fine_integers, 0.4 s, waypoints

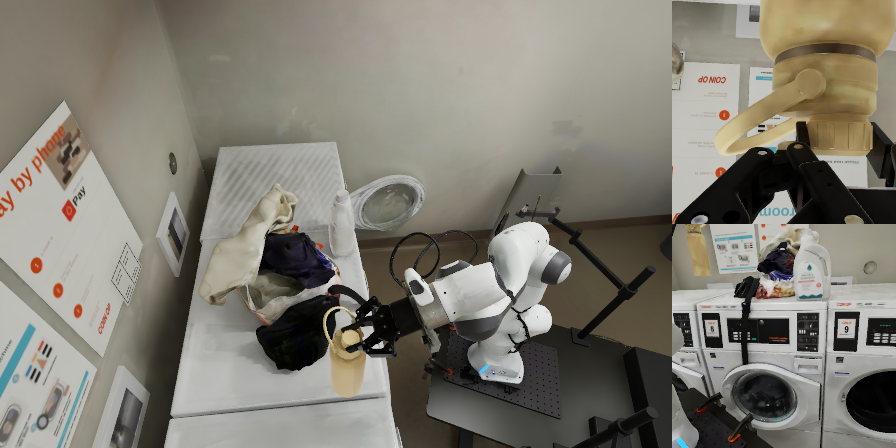R 485 466 414, 78 44 -44, -49 87 -1, 42. Camera 394 829 1170, 22 -66 -72, -95 -32 0
48499,46553,41423,-5260,19711,3193,4239

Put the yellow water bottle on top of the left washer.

45837,56590,35692,-6313,19444,3934,298
